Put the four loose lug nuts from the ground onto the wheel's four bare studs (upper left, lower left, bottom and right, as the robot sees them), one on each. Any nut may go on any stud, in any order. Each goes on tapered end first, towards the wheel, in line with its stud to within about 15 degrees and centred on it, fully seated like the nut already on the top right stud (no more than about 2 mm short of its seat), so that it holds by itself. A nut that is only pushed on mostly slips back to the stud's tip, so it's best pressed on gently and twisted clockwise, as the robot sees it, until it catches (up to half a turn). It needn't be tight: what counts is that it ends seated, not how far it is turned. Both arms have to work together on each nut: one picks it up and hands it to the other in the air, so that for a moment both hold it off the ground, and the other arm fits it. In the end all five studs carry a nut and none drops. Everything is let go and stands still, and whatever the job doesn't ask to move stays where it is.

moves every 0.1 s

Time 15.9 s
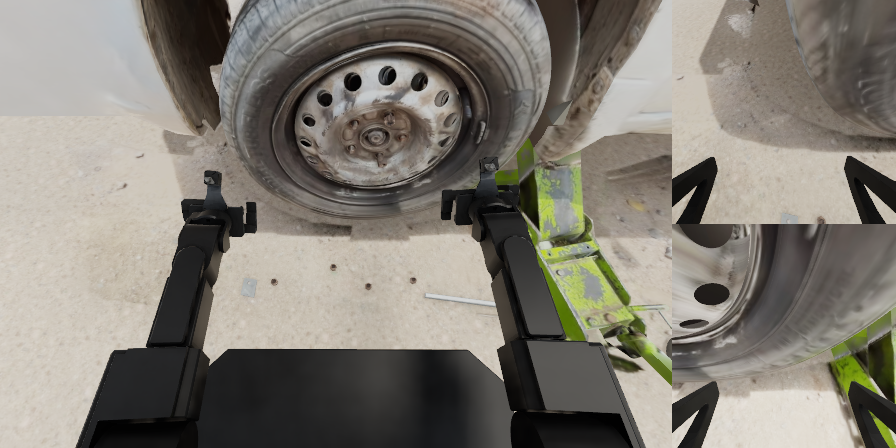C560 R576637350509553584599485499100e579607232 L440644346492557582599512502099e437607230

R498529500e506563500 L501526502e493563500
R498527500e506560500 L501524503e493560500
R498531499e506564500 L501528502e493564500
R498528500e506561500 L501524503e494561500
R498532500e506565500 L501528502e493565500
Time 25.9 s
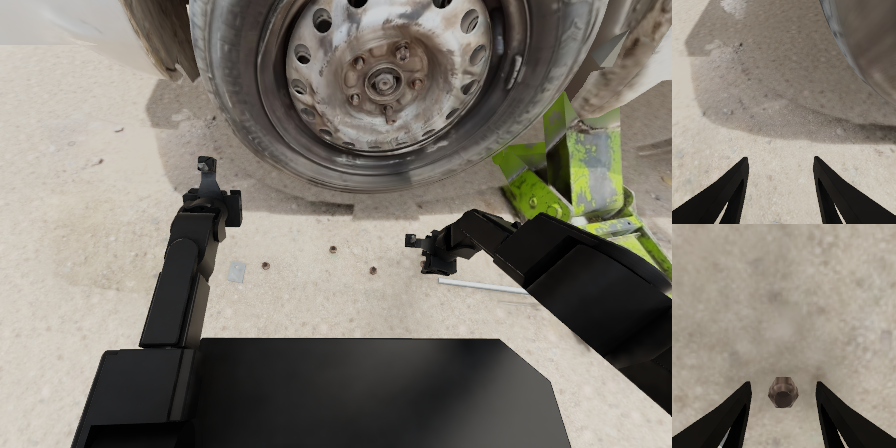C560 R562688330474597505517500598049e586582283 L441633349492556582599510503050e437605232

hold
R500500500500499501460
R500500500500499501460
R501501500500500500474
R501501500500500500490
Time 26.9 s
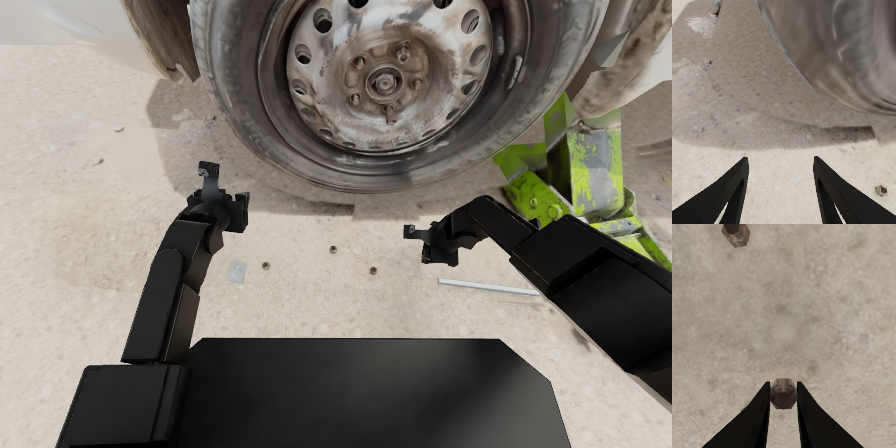C560 R560676329475597499519506598020e593583277 L451628345515547587599499483050e432604227

R486439499493510512490 L532477480512523490500
R474440503491514516490 L533475480513524490500
R471445502488518518490 L533477480513523490500
R465454495484519519490 L533479480512523490500
R461457492483518520490 L535481479511524489500
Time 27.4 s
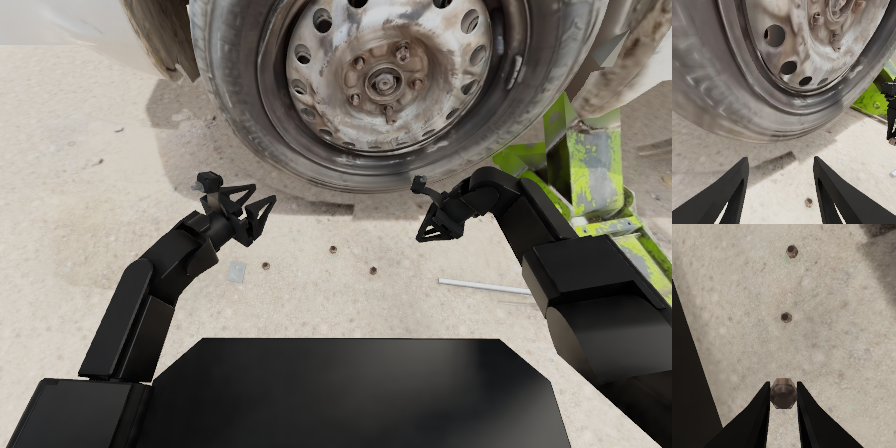C560 R547646329447584486540539583020e593590267 L471613335561516578579490440050e421600225

R465455492484517518490e498511483 L533481481512524490500
R468452494485517517490e513502487 L531481485511523489500
R472452490486513514490 L532479487512523489500
R478454489485514513490 L533480486512523489500
R474453489485515516490e506506483 L532484488510521491500
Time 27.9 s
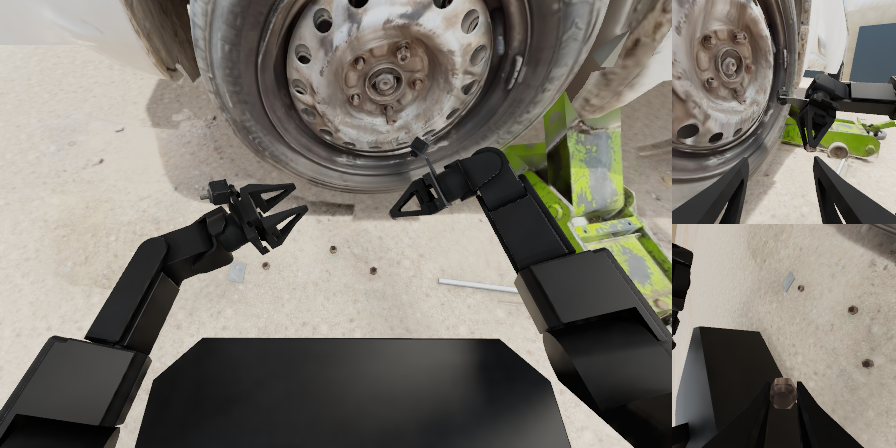C560 R528620329418556486544577547020e592594261 L489600324589484543542495410050e417597236

R472451490485515516490 L530485490509519492500
R474451490485515515490 L529487496506513494500
R471448491486516517490e494510484 L528490502503507497500
R470453491489513516490e496507489 L526493504502503497500
R479464490493509510490 L524494504
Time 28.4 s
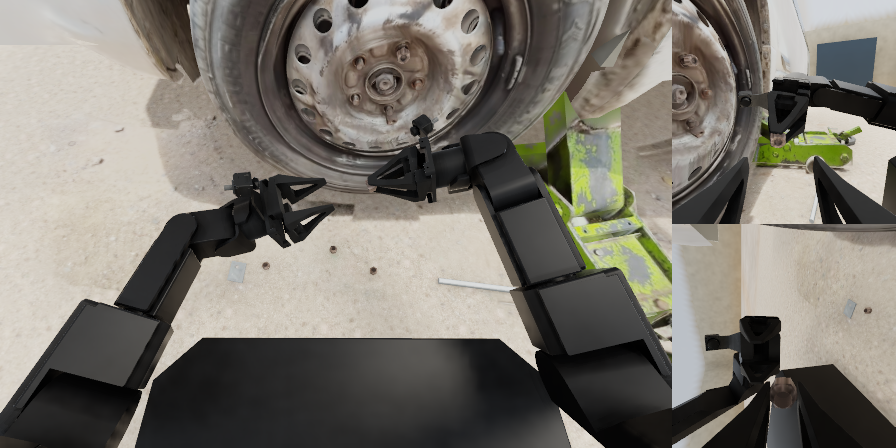C560 R515597328405531499531595511020e590596257 L500595322593475525526501404050e420597246

R488480491495505507490 L515496505
R491490490498501505490e506500496 L509497503
R500498496499502502490e512497498 L505498503
R505504495 L504498502
R506502498 L504498502
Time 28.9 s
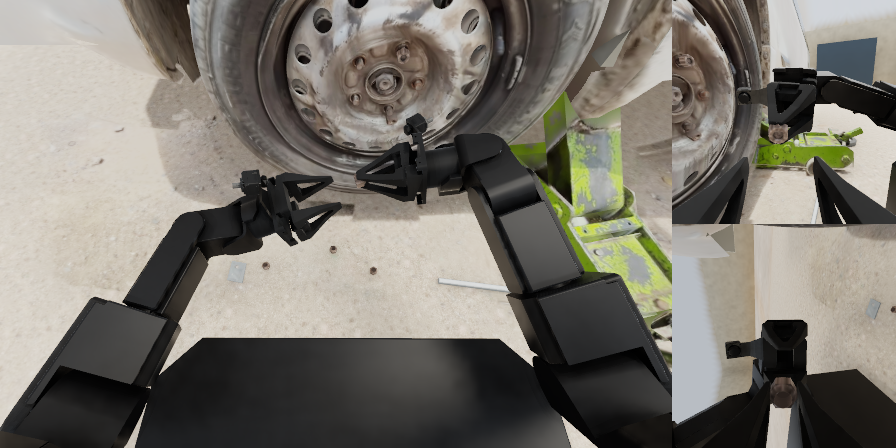C560 R511592326403524501524597506020e589597256 L502595323593475525526501404050e422598246

R505501498 L504498502
R505501498 L504498502
R505501498 L503499502
R504502498 L501500501
R502502499
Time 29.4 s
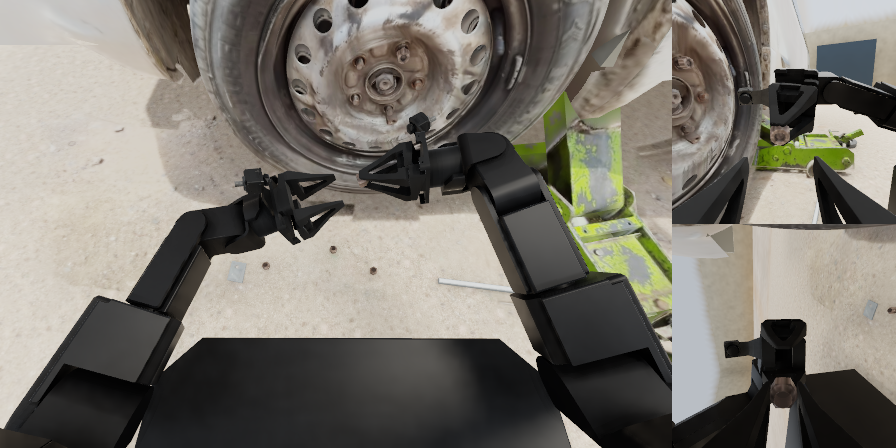C560 R512592326403525502525597507020e590597256 L503594323593474525526501404050e423598247

R501502499
R501502499
R501502499
R501502499
R500502499
R500502499
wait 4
L502501501
L504500502
L512498503
L518496505
L521495504
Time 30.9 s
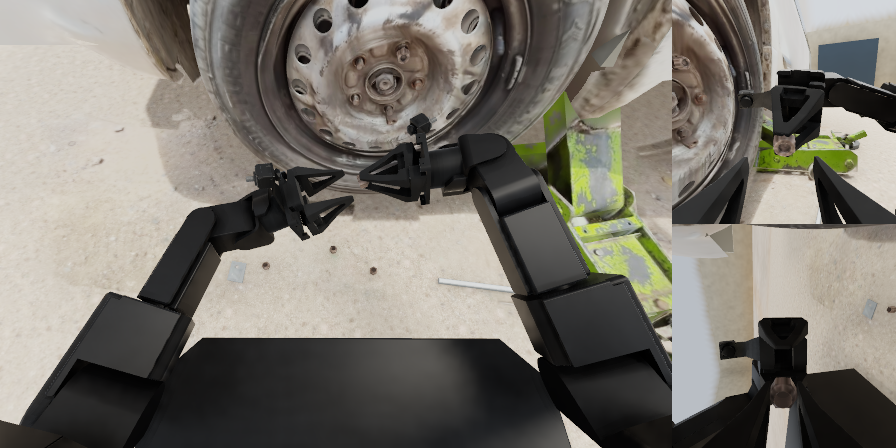C560 R512592326403525502525596507020e591597256 L508593325593474526527501404050e426599249

L521496504
L513498502
L508499500
L503501500
L502501499
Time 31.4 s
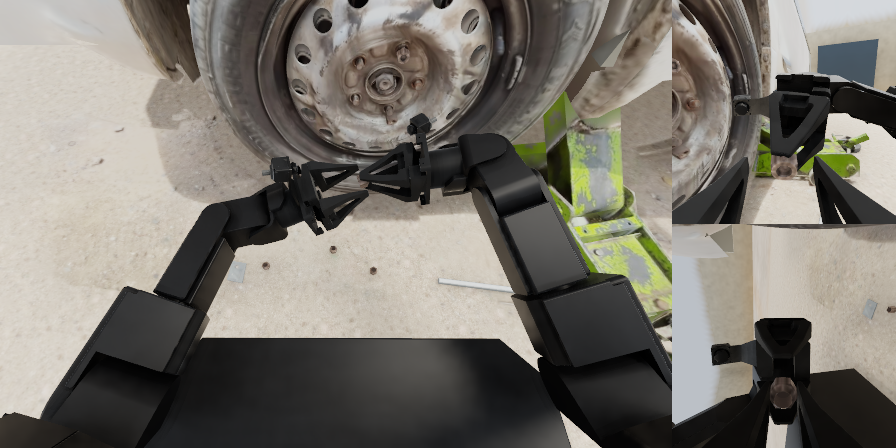C560 R512592326403525502525596507020e591597256 L513592326593474526527501404050e430600251

L502501499
L502502499
L502501499
L501502499
L501501500500500500460
L501501500500500501460
L500501500500500500474
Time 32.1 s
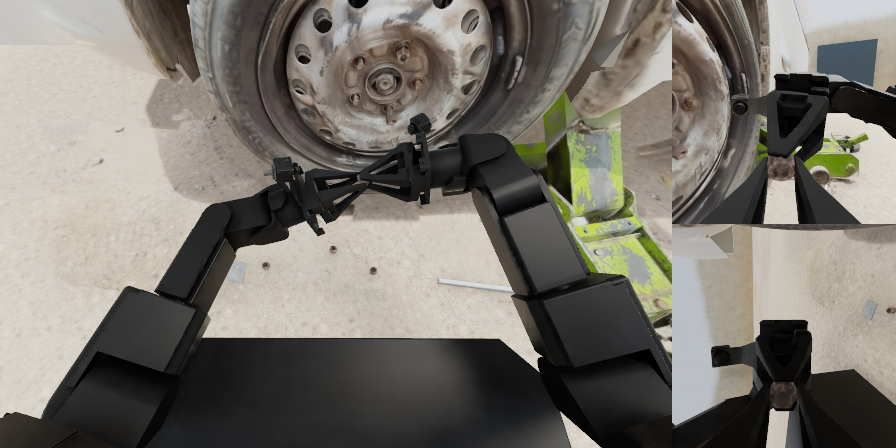C560 R512592326403525502525596507020e591597256 L513592326593474526527500404020e429599251

L500500500500500500490
L500501500500500500490
L500501500500500500490
Le488494507
Le477487514
R497501499 Le472482520
R497501499 L498501499e471479521
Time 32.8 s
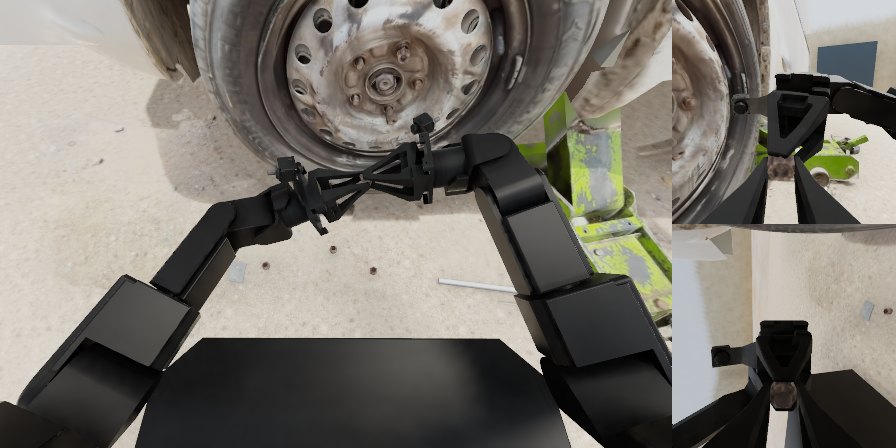C560 R513592327403526503526596507020e591596256 L515592326593474526526499404020e424596255

R498501499 L498502499e474480519
R497501499 L498502499
R498501499 L498502499
R498501499 L498501500
R498501499 L498501500
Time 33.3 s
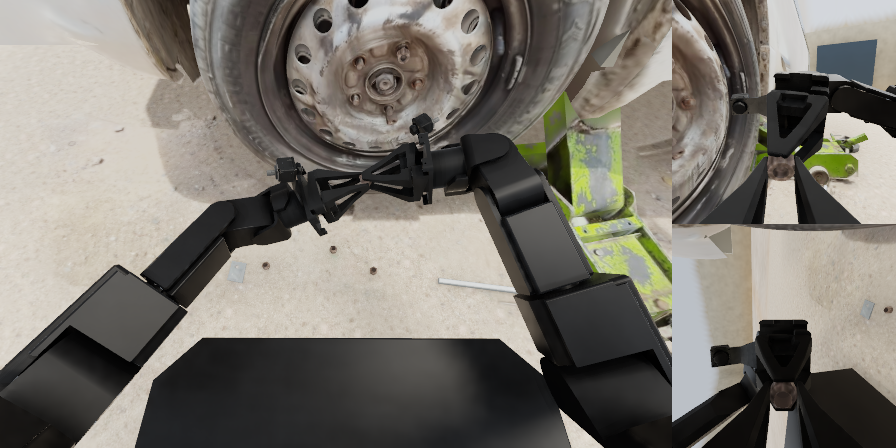C560 R513592326403526502526596507020e591596256 L514592326593474525526500403020e419592259

hold
hold
hold
hold
hold
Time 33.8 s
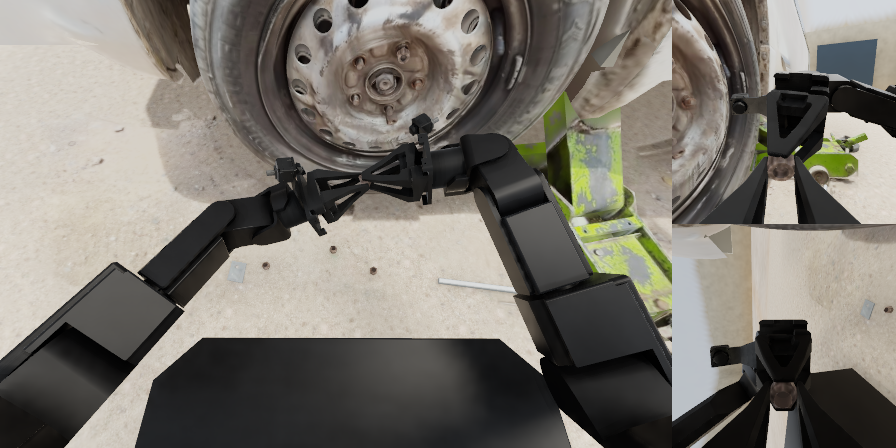C560 R513592326403526502526596507020e591596256 L514592326593475525526500403019e418591259

hold
hold
R500500500500500500531
R500501500500500500531
R502500501500500500522 L498502500
R504500502500500500505e515493505 L497504499
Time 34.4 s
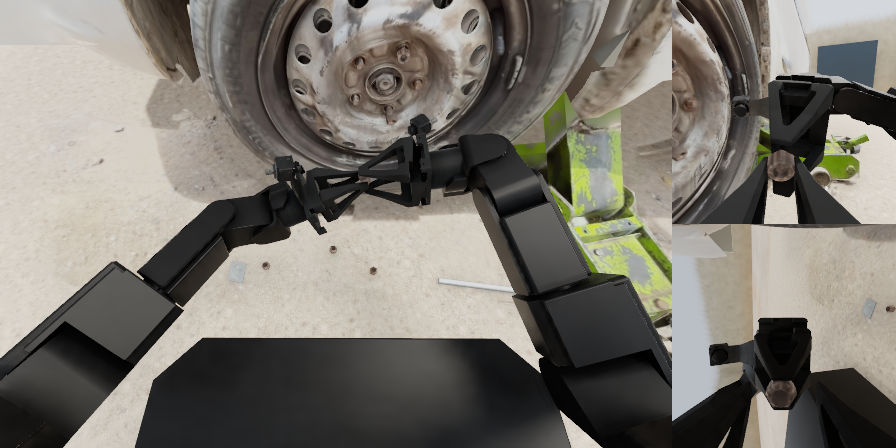C560 R512592326403526502526596507049e591597256 L514592326593474526527500404019e418591260

R519497506e526487506 L488507500502496501490
R539500511501500495500 L479510500504492503490
R545507518505501489500 L485509506508481506490
R536518518506501486500 L495506514512472508490
R523541510507498478500e527479513 L505497515513470509490
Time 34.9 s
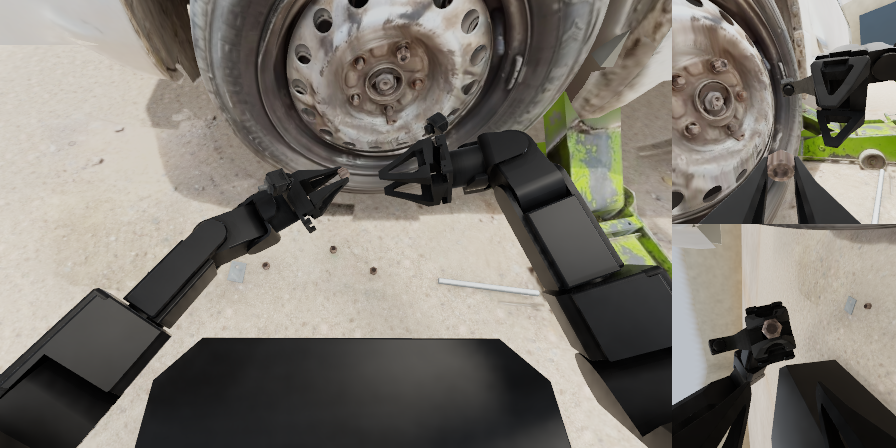C560 R521597326406535499535593513050e601591257 L506596333583481552555522419019e417594251

R515559504508496472500e523479516 L513492518514468511490
R514565501508494469500 L512490518513468513490
R513564502508495471500 L510494519510468515490
R512563502508495471500 L509497520508469518490
R513564502508495470500 L512500519505469520490
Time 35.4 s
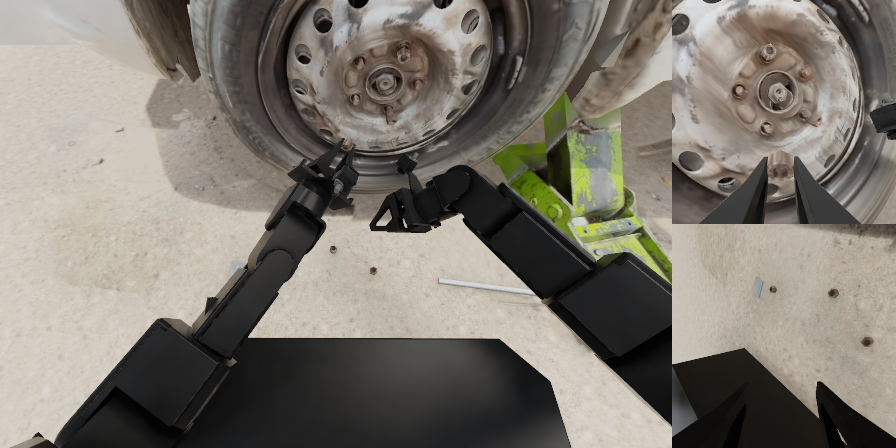C560 R524631324438578500574559532050e603587263 L507591347542486590574562474019e436603246

R511562503508495471500 L514503519501471522490
R507562502508494472500 L515507521497472523490
R503560502508494473500 L511503522497476521490
R504560502508494473500 L512503520495480517490
R506552505506496478500 L510506517496487512490
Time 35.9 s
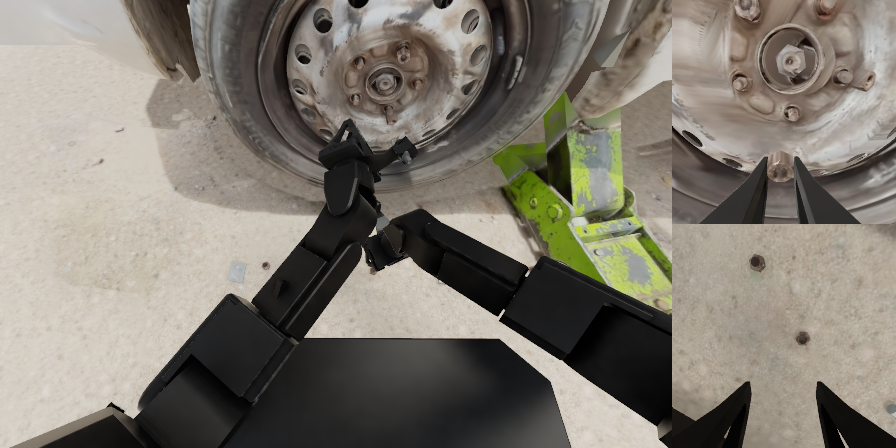C560 R525662321481598509587513548050e592589270 L509590357500497600550586503019e454603254

R507545506503498483500 L510506516497495505490e509492524
R510534512503500489500e477506507 L505508516497498503490e500492523
R510526514502501495500e483504505 L506505518
R510518511500503498500 L499508514
R512512510500503497500 L499509510
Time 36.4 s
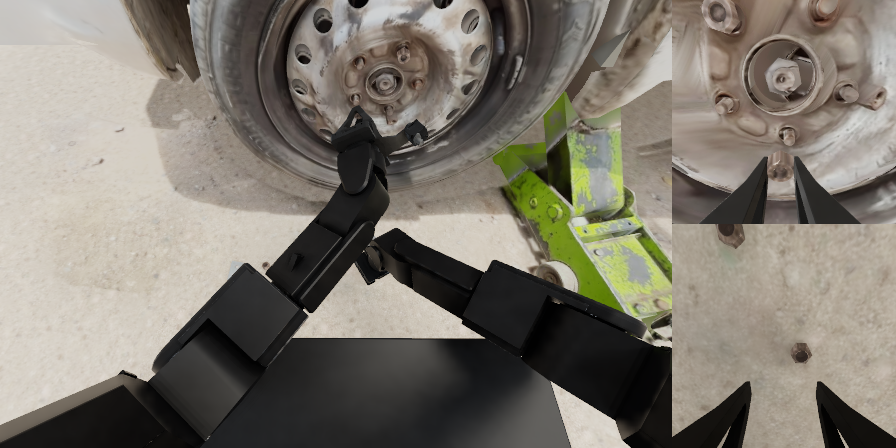C560 R525677321492599511586501551050e582592272 L512590364498499600548588502019e457600263

R510505511501503498500 L500507505e496496509
R507500510 L499505503e494496509
R506498510 L501503500
R506498510 L499508499
R506498510 L500508499
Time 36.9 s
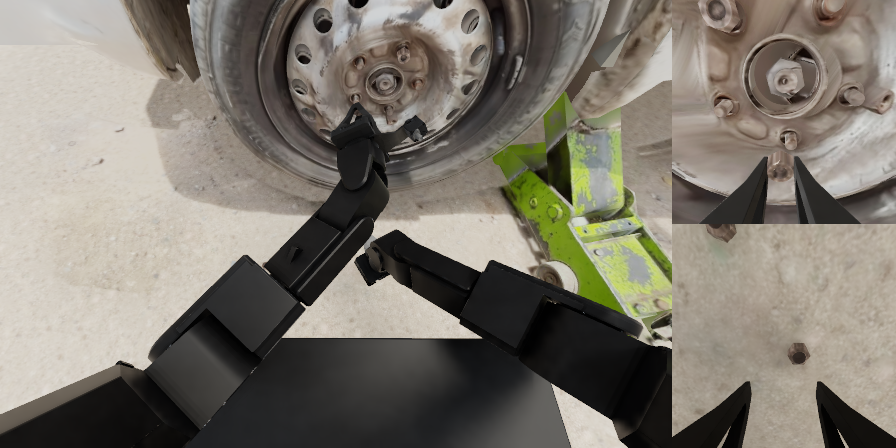C560 R526678321493599511587501550050e581592272 L512590365497499600548588503019e456598266

R506498510 L500508499
R505498509 L500507499
R504497509 L500505499
R503498507 L500503499
R503499504 L500502499
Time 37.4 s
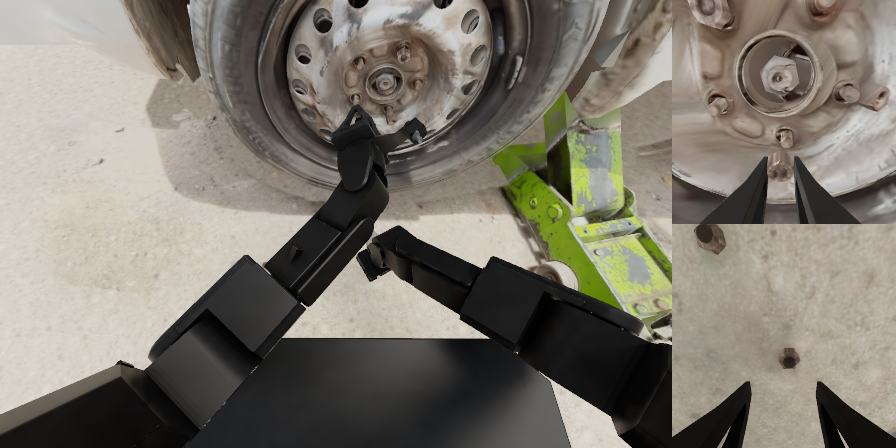C560 R527677323493599512587500549050e581592273 L512591365497499600548588502019e456598266

R502501500
hold
R502501500
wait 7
L499503503500500501490
L498504505500501502490
L498504507
L498503508
L500499511e496494513
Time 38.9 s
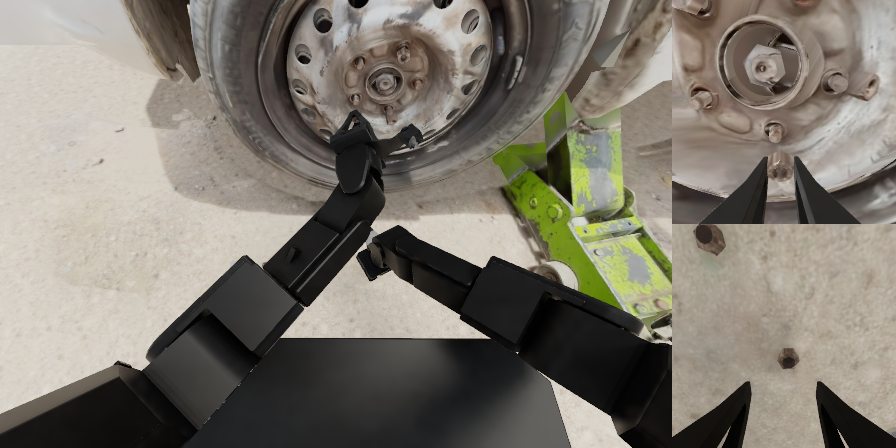C560 R527677323493599512587500549050e581592273 L511594366498501600547588500019e455598266

L500495512e496492516
L500493513
L499497511
L500499508
L499498507
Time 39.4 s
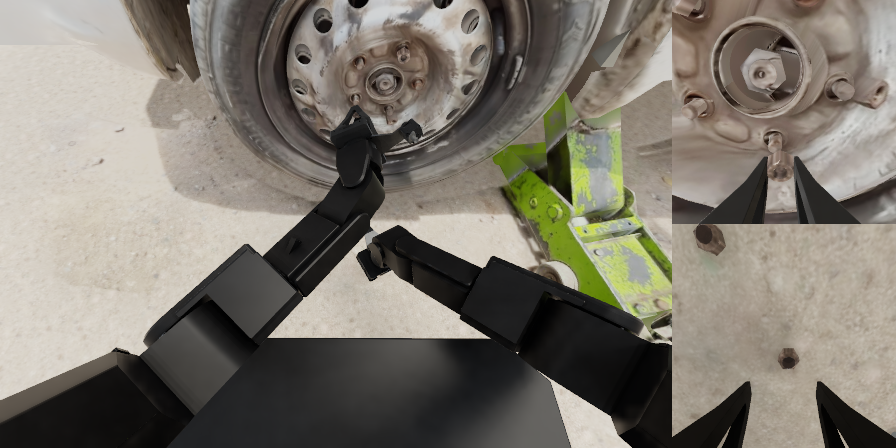C560 R527677323493599512587500549050e581592273 L512594369499500600546589501019e454596270

L499496507
L499495507
L499496507
L499496507
L500496507
L499495507
L499495507
L499495507
L499495507
L499495507
L499495507
L499495507
L499495502
L499495496
L500495485
L499495475
L502497478
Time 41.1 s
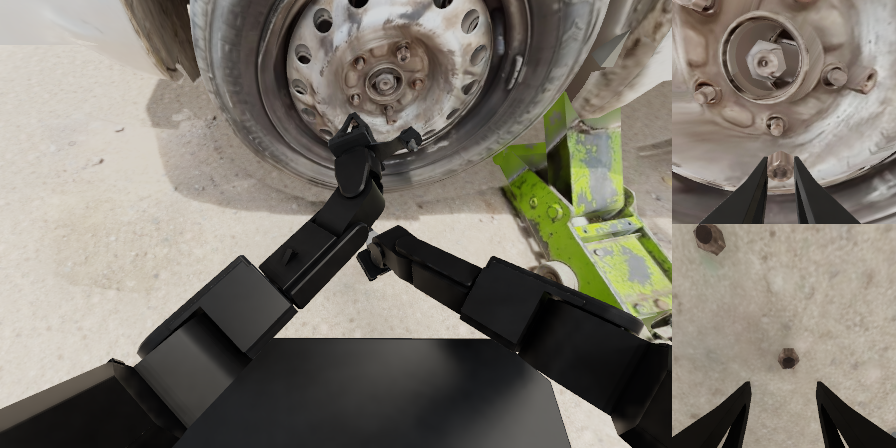C560 R527677323493599512587500549050e581592273 L511595363497501600545589500019e452598267

L502494488e492501498
L501492504e496496509
L501491516
L500491518
L500496513
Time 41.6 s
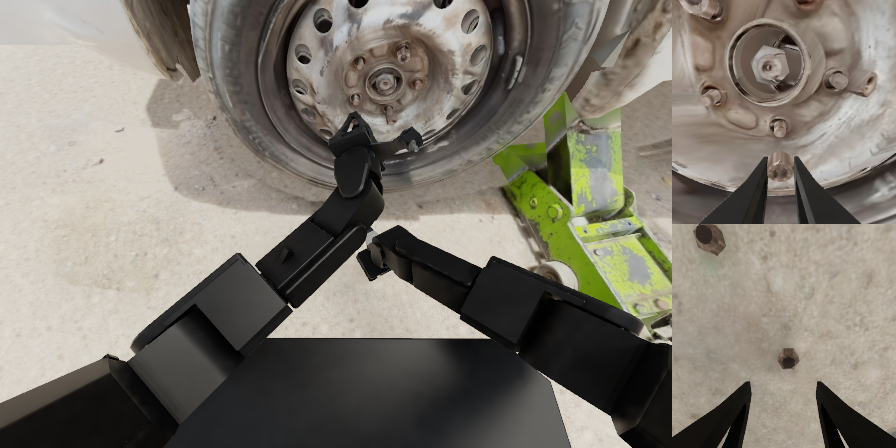C560 R527677323493599512587500549050e581592273 L511593364498500600545589501019e451597268

L500498507
L500496505
L500493505
L501493505
L500495504
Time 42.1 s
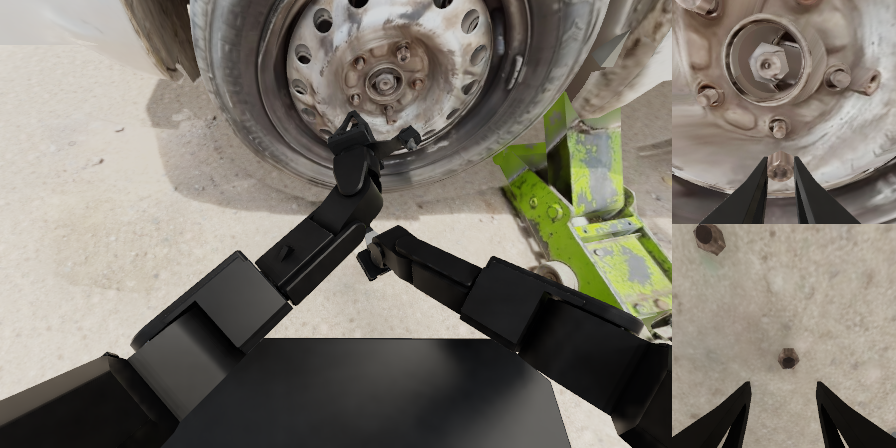C560 R527677323493599512587500549050e581592273 L510593365498500600545589501019e451597269

L501497502
L502500501
hold
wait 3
L501500501
L503499502
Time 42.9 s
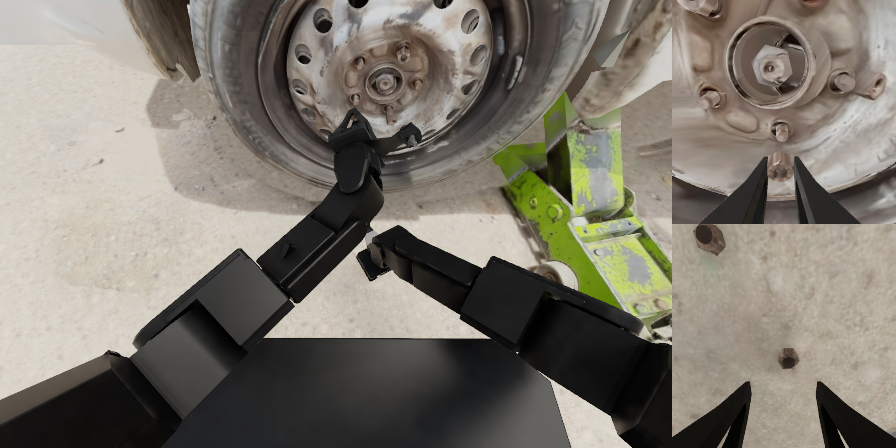C560 R527677323493599512587500549050e581592273 L511593366498500600545589501019e451596269

L503498502500500499490
L503499502
L501500502
hold
hold
